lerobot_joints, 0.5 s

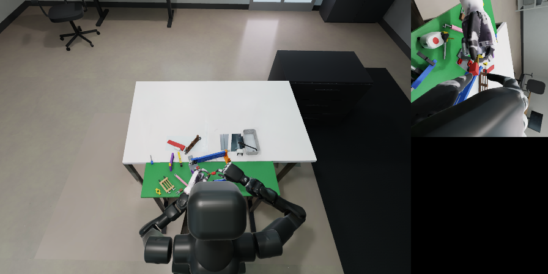R joints -31 -45 40 -33 -38 4 -1, 368 -55 210, 37 73 -58, 32 49 81, 22, tips 2 92 166, 2 134 185, -10 96 122, -27 101 119, -48 106 117. L joints -18 22 -45 -14 -26 -4 24, 382 -14 169, 8 -96 27, 97 13 19, 2, tips -4 111 160, -3 137 169, 7 110 114, 24 113 115, 42 111 114. Camera -88 40 1249, 56 -3 -83, -4 -100 1
{"right_j1.pos": -30.9, "right_j2.pos": -44.9, "right_j3.pos": 39.6, "right_j4.pos": -32.5, "right_j5.pos": -37.9, "right_j6.pos": 3.9, "right_j7.pos": -0.8, "right_grip.pos": 23, "right_thumb_x.pos": 2.4, "right_thumb_y.pos": 91.7, "right_thumb_z.pos": 166.2, "right_index_x.pos": 1.6, "right_index_y.pos": 133.5, "right_index_z.pos": 184.7, "right_middle_x.pos": -10.4, "right_middle_y.pos": 95.9, "right_middle_z.pos": 121.6, "right_ring_x.pos": -27.3, "right_ring_y.pos": 101.2, "right_ring_z.pos": 119.3, "right_little_x.pos": -47.8, "right_little_y.pos": 105.9, "right_little_z.pos": 117.5, "left_j1.pos": -18.3, "left_j2.pos": 22.0, "left_j3.pos": -45.1, "left_j4.pos": -13.9, "left_j5.pos": -25.8, "left_j6.pos": -4.0, "left_j7.pos": 24.4, "left_grip.pos": 2, "left_thumb_x.pos": -4.0, "left_thumb_y.pos": 110.7, "left_thumb_z.pos": 160.4, "left_index_x.pos": -2.8, "left_index_y.pos": 137.5, "left_index_z.pos": 168.5, "left_middle_x.pos": 6.6, "left_middle_y.pos": 109.7, "left_middle_z.pos": 114.2, "left_ring_x.pos": 24.3, "left_ring_y.pos": 112.5, "left_ring_z.pos": 115.4, "left_little_x.pos": 42.3, "left_little_y.pos": 110.6, "left_little_z.pos": 113.6}

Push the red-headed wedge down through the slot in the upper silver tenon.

{"right_j1.pos": -23.4, "right_j2.pos": -41.1, "right_j3.pos": 36.1, "right_j4.pos": -22.1, "right_j5.pos": -14.3, "right_j6.pos": -3.3, "right_j7.pos": -7.3, "right_grip.pos": 29, "right_thumb_x.pos": 2.5, "right_thumb_y.pos": 92.1, "right_thumb_z.pos": 166.1, "right_index_x.pos": 1.6, "right_index_y.pos": 132.9, "right_index_z.pos": 184.5, "right_middle_x.pos": -10.4, "right_middle_y.pos": 95.9, "right_middle_z.pos": 121.6, "right_ring_x.pos": -27.3, "right_ring_y.pos": 101.2, "right_ring_z.pos": 119.3, "right_little_x.pos": -47.8, "right_little_y.pos": 105.9, "right_little_z.pos": 117.5, "left_j1.pos": -22.8, "left_j2.pos": 26.9, "left_j3.pos": -47.0, "left_j4.pos": -8.9, "left_j5.pos": -16.6, "left_j6.pos": -8.3, "left_j7.pos": 19.9, "left_grip.pos": 0, "left_thumb_x.pos": -4.0, "left_thumb_y.pos": 110.3, "left_thumb_z.pos": 160.6, "left_index_x.pos": -2.8, "left_index_y.pos": 137.8, "left_index_z.pos": 168.6, "left_middle_x.pos": 6.6, "left_middle_y.pos": 109.7, "left_middle_z.pos": 114.2, "left_ring_x.pos": 24.3, "left_ring_y.pos": 112.5, "left_ring_z.pos": 115.4, "left_little_x.pos": 42.3, "left_little_y.pos": 110.6, "left_little_z.pos": 113.6}
